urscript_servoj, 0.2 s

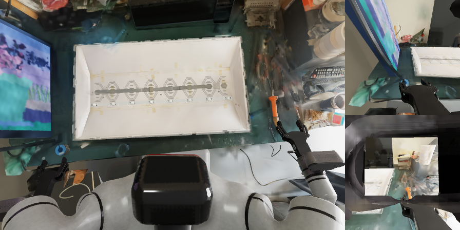R joints -49 110 -67 -92 -74 -56 90, 202 -439 108, 84 3 -53, 4 -100 1, 66. L joints 68 -119 54 92 72 73 -91, 59 442 125, 78 12 -62, 14 -99 -1, 66. Camera 149 0 850, 12 1 -99, 0 -100 -1
servoj([-0.8485, 1.9269, -1.1671, -1.6009, -1.2870, -0.9714, 1.5692]) # right
rq_move(0) # right
servoj([1.1904, -2.0768, 0.9404, 1.6015, 1.2494, 1.2824, -1.5878]) # left
rq_move(0) # left

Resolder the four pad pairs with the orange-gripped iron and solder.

servoj([-0.8429, 1.9430, -1.1495, -1.5102, -1.2479, -1.0124, 1.4785]) # right
servoj([1.1663, -2.0652, 0.9250, 1.4529, 1.2210, 1.3218, -1.4831]) # left
